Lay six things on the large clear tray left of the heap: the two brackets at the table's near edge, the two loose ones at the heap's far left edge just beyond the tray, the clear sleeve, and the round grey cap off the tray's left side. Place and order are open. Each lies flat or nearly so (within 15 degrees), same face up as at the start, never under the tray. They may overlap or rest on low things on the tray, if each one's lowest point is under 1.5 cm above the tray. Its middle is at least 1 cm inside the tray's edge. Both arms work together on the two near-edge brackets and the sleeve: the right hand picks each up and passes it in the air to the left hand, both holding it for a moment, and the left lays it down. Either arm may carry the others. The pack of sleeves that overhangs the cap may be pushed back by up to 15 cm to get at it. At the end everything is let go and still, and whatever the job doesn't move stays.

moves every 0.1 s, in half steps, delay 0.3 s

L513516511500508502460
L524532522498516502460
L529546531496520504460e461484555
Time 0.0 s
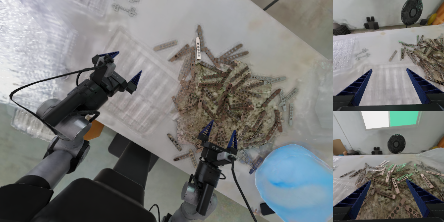C600 R560646211540529587590504458104e507634091 L467642273553557563577500436103e401640188

L533550535497520506470e458478564
L531548531497520506482
L535548529497522506493
L535550535497522506500
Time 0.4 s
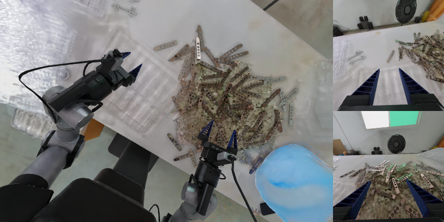C600 R560646211540529587590504458104e507634091 L472649277559558556569500428052e398638194

L533548533496520504500
L533548533496520504500
L535550533495522506500
L533546533497520506500
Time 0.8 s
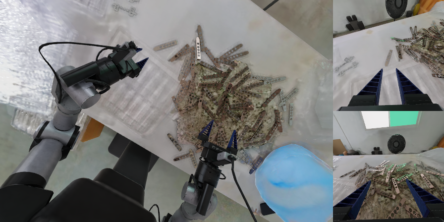C600 R560646211540529587590504458104e507634091 L480659283565561545556501417040e396634205

L529542531498516504500
L526536524498514504500
L520530520498512504500
L516524518498510502500
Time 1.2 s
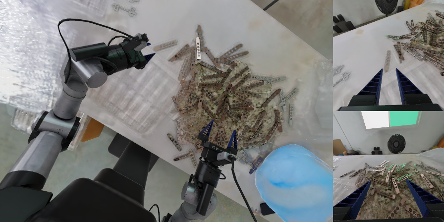C600 R560646211540529587590504458104e507634091 L487668290569564534543501410040e401629215

L513520515498508502500
L507512511
L505508507500504502500
L507510507
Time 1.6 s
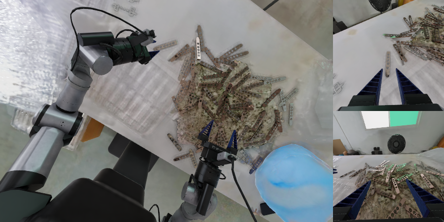C600 R560646211540529587590504458104e507634091 L491674293571566526535500406040e406625221

L507510509500504500500
L507508507498504500500
L507508507498504502500
L507508507
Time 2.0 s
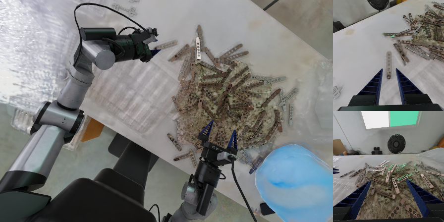C600 R560646211540529587590504458104e507634091 L492676295571566524532501405040e409623223

L506506503500502500500
L502502500e495492510
Le493492507
hold
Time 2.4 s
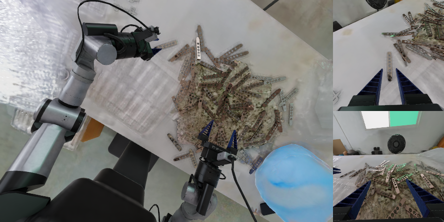C600 R560646211540529587590504458104e507634091 L493677296571567522530500405040e411621225

hold
hold
hold
hold
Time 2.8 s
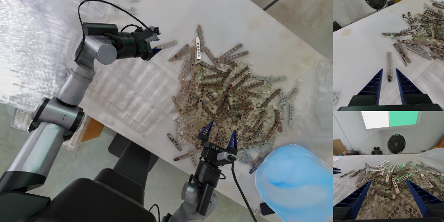C600 R560646211540529587590504458104e507634091 L494677296571567522529500404040e411620226

L510522503500500500493
L520544506500500500493
L520552500
L514546501
L506538503
L502532500
L500518500498498500466
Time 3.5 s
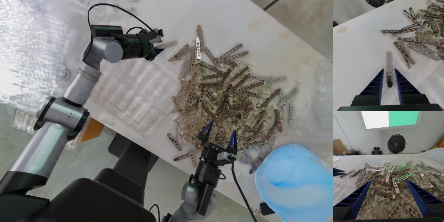C600 R560646211540529587590504458104e507634091 L497685297571567522529500404034e417618227

L500508500500500502466
L498502502500500500481
L498502500500500500486
L496502500500500500486
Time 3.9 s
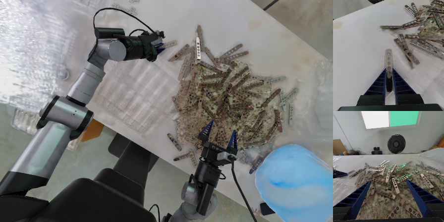C600 R560646211540529587590504458104e507634091 L498690297571567522530500404017e421616228

L498502500500500500486
L498484500
L498468500
L502460500
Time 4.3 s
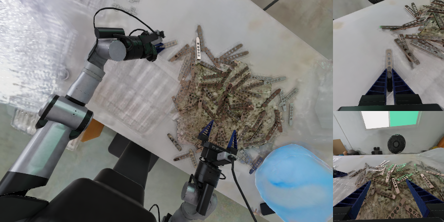C600 R560646211540529587590504458104e507634091 L498690297571567522530499405015e420616228

L504464498
L502480498
L502494498e489496505
Le491496505
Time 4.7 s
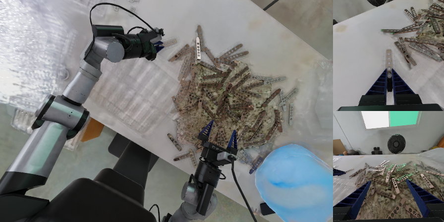C600 R560646211540529587590504458104e507634091 L497685298571567522530499405015e416617228

hold
L502496500
L502496500
hold
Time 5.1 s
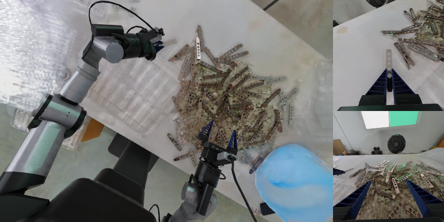C600 R560646211540529587590504458104e507634091 L497683297571567522530500404015e415617229

hold
hold
hold
L497498484500492500490
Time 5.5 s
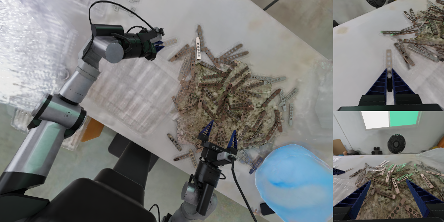C600 R560646211540529587590504458104e507634091 L497683297571567522530499405015e414617229

L493498465500482500490
L489504441502474500490
L491500429502468500490
L499498448502484498490
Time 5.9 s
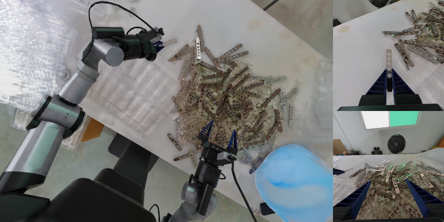C600 R560646211540529587590504458104e507634091 L497683296570567525535499406015e411619227

L499496450500484498490
L485498444500468500490
L497500449500480500490
L494498453500480498490
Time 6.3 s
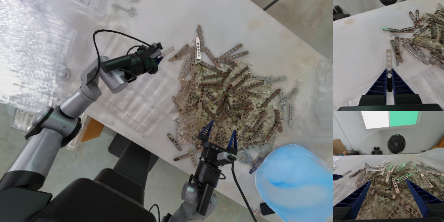C600 R560646211540529587590504458104e507634091 L495683285564567538552500414015e403629215

L485498442500468500490
L493502447498480500490
L494500453500480498490e497510464
L483502444500466500490e503512450
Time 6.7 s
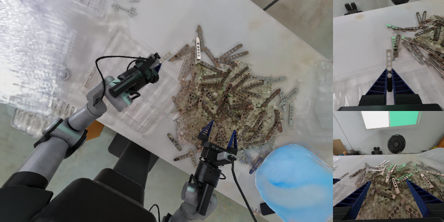C600 R560646211540529587590504458104e507634091 L493682276555567551567501426015e403636203

L494514433498474502490
L498518454498480500490
L492532475500488500490
L496544482e480498516
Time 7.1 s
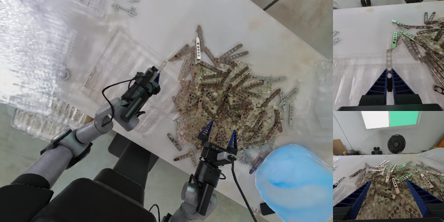C600 R560646211540529587590504458104e507634091 L490683265544567560581500441015e404639191

L495530493498500502518e477496530
L498510500500502504518
L500500500500500502514
hold
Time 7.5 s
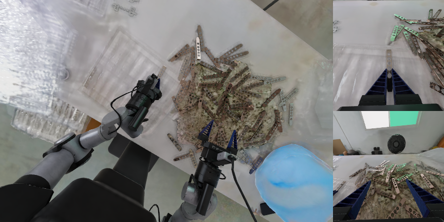C600 R560646211540529587590504458104e507634091 L490688260540567563585499447016e405640186

hold
hold
hold
L502478500
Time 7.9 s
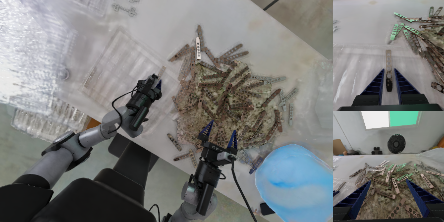C600 R560646211540529587590504458104e507634091 L490689260540567563585500447031e405640189

L504454500
L535450513502496496505e520492542
L556464523504492496505e545488554
L556476523506494499500
L558488521504492498500
L562498524502490498500e563478540
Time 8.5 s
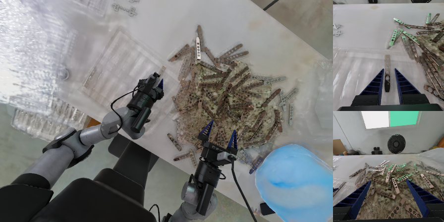C600 R560646211540529587590504458104e507634091 L493682262538567564586500449034e408639192

L562498526502492498500e560472548
L554498525504494500500
L550498519502494500500
L541500516502494498500e543472530
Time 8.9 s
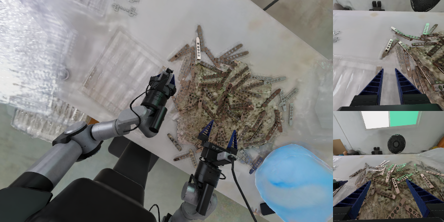C600 R560646211540529587590504458104e507634091 L506679267535564568589499455036e420636200

L531498517502494498500e531472535
L523500512
L516500505502498500500
L514502503
